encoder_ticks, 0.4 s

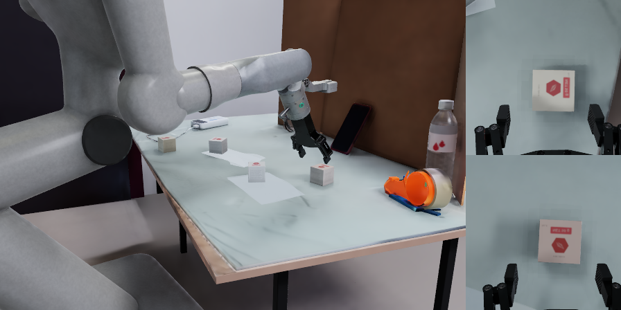R joints 12 -3 -10 -84 -9 66 8, 506 -138 82, 49 10 -87, 20 -98 0, 69. L joints -21 68 48 -72 -12 -14 -66, 332 381 87, 2 -50 -87, -100 -1 -1, 69. Camera -271 -976 416, 51 81 -29, 84 -54 0
2187,2017,1935,1098,1951,2804,2139,69,1804,2825,2589,1224,1912,1884,1300,69

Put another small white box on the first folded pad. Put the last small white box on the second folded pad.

2206,2010,1943,1130,2003,2796,2075,69,1812,2826,2592,1250,1915,1845,1300,69
